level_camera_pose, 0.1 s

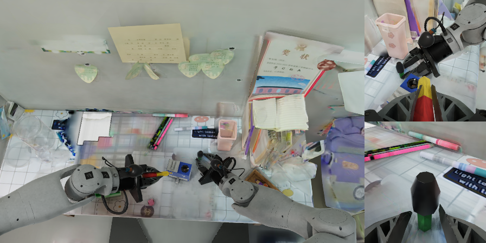R 61 1204 384, -54 47 70, 79 0 61, 35. L -81 1011 265, 78 58 25, 30 0 -95, 14. Camera 1227, -1 91 41, 100 1 0
R515801346446547570579500561035 L480753316578558525530500405014

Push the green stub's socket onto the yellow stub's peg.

R515801346446547570580500561034 L480753316578558525530500405000
